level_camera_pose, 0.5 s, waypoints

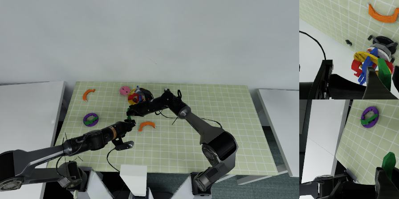R -78 713 393, -79 62 5, 60 74 29, 11. L -75 737 351, 51 61 61, -79 61 5, 26. Camera 944, 2 83 55, 100 -2 0
R480678348421562505560574529011 L481684338551561561421561505026

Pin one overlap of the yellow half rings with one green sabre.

R480678348421562505560574529000 L481684338551561561421561505000
